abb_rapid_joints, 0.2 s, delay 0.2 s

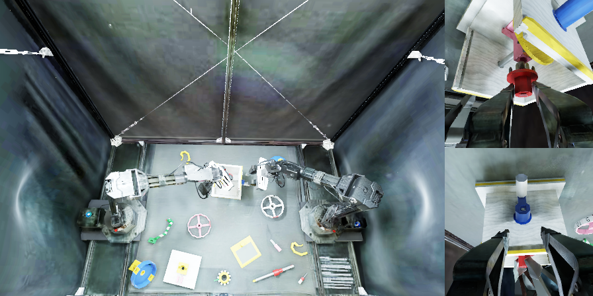R joints -37 -3 35 29 34 130, 181 -114 111, 4 51 -86, -99 11 2, 35. L joints 18 16 6 14 40 150, 189 -21 128, 29 -39 -87, 78 62 -2, 19. Camera -230 48 1236, 46 -3 -89, 0 -100 3
T_ROB_R: MoveAbsJ [-36.7,-3.0,35.3,29.3,34.2,129.7], vmax, fine, tool0;
T_ROB_R: g_MoveTo 35.3;
T_ROB_L: MoveAbsJ [18.0,15.8,5.8,13.7,39.9,149.9], vmax, fine, tool0;
T_ROB_L: g_MoveTo 19.3;

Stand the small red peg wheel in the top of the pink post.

T_ROB_R: g_MoveTo 36.2;
T_ROB_L: MoveAbsJ [18.0,16.2,6.2,13.8,40.0,149.4], vmax, fine, tool0;
T_ROB_L: g_MoveTo 6.4;
